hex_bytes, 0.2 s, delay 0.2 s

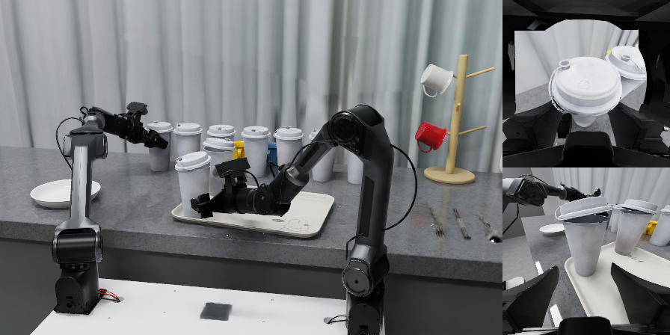R -96 444 1166, -64 23 73, 75 0 66, 89. L -304 416 1602, 63 47 62, 71 -2 -71, 74. Camera 513, 0 30 95, 100 0 0

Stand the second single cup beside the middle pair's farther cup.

8008008008008008001858007FE8068008008004BC
